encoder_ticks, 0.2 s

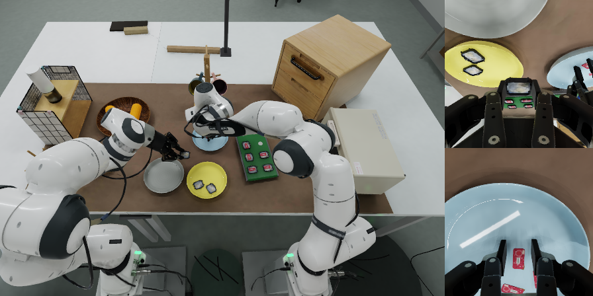R joints 19 38 20 -88 -16 125 -101, 553 50 16, 0 0 -100, 52 85 0, 32. L joints 1 -17 -19 -150 -62 127 -64, 394 151 119, 2 -65 -76, 100 2 0, 37. Camera -156 -12 1037, 53 -2 -85, -1 -100 2
2270,2484,2279,1048,1871,3474,898,32,2062,1854,1827,341,1348,3495,1314,37

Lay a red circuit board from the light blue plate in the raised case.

2272,2484,2276,1047,1869,3470,903,32,2062,1852,1825,337,1348,3497,1311,0
